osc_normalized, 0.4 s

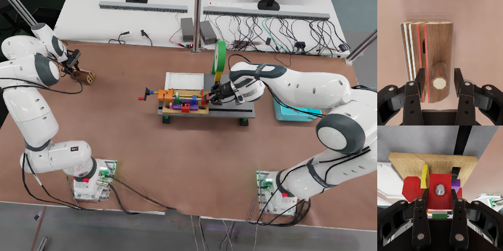R 415 -96 205, 0 72 -69, -100 -5 -4, 37. L 634 787 94, 0 0 -100, -98 21 0, 42. Camera -163 -22 1113, 41 2 -91, 7 -100 1

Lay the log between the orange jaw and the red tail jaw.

[0.000, 0.000, 0.000, 0.000, 0.000, 0.000, 1.00, 0.002, 0.000, -0.001, 0.002, -0.002, 0.002, 0.98]
